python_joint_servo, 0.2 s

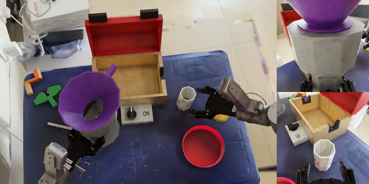R joints 42 69 -78 -89 53 -6 26, 453 -209 66, 47 71 -53, 83 -55 0, 67. L joints 28 16 3 -116 -6 5 -30, 393 103 129, 76 -63 -18, -64 -77 1, 54. Camera 153 12 988, 36 -5 -93, -14 -99 0
right.servo_j([0.735, 1.200, -1.353, -1.554, 0.924, -0.110, 0.446])
right.gripper.move(0.067)
left.servo_j([0.491, 0.276, 0.057, -2.024, -0.108, 0.090, -0.524])
left.gripper.move(0.054)

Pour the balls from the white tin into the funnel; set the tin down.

right.servo_j([0.736, 1.152, -1.357, -1.524, 0.911, -0.100, 0.431])
right.gripper.move(0.068)
left.gripper.move(0.038)
